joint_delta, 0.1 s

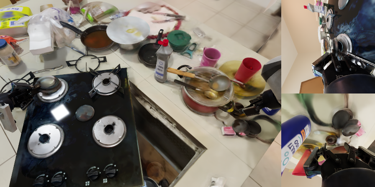R joints 1 19 -15 -131 53 151 -98, 546 -440 63, 25 25 -94, -63 78 3, 74. L joints 19 24 13 -133 -105 113 64, 573 462 115, 77 -54 -34, -28 20 -94, 21. Camera 148 2 748, 55 2 -84, 4 -100 0

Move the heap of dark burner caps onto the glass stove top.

R503506498507484514491499 L500500500500500500500479
